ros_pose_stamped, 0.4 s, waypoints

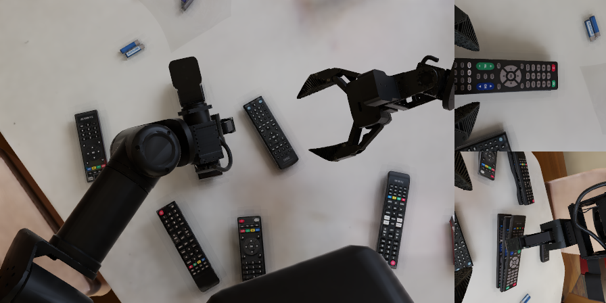R 346 -145 157, 7 82 -56, 100 -8 0, 94. L 407 21 62, 24 -1 -97, -5 -100 0, 70. Camera 166 35 1224, 16 -5 -99, -28 -96 0
right_pose: {position: {x: 0.3461, y: -0.1454, z: 0.1569}, orientation: {x: -0.651, y: -0.597, z: -0.344, w: 0.317}}
right_gripper: {position: 0.0944}
left_pose: {position: {x: 0.4072, y: 0.0212, z: 0.0623}, orientation: {x: 0.992, y: -0.023, z: 0.122, w: 0.002}}
left_gripper: {position: 0.0699}

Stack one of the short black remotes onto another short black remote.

right_pose: {position: {x: 0.3459, y: -0.1456, z: 0.1569}, orientation: {x: -0.652, y: -0.597, z: -0.344, w: 0.317}}
right_gripper: {position: 0.0946}
left_pose: {position: {x: 0.4050, y: 0.0301, z: 0.0840}, orientation: {x: 0.992, y: -0.023, z: 0.121, w: 0.002}}
left_gripper: {position: 0.0719}
